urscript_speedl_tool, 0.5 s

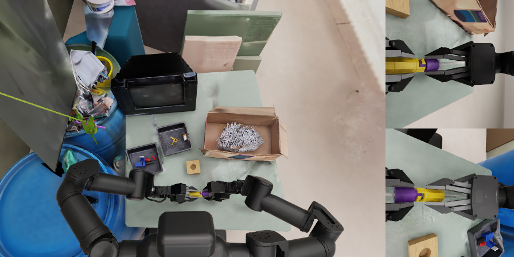R 92 1235 171, -64 77 -4, -6 0 100, 26. L 33 1241 169, 83 55 1, 1 1 -100, 26. Camera 1314, 2 92 38, 100 -2 0

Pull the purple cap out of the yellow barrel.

speedl(in_tool([0.007, 0.000, 0.003, -0.03, -0.16, 0.03]), a=5) # right
rq_move(255) # right
speedl(in_tool([-0.002, -0.002, 0.000, 0.00, -0.01, 0.00]), a=5) # left
rq_move(255) # left
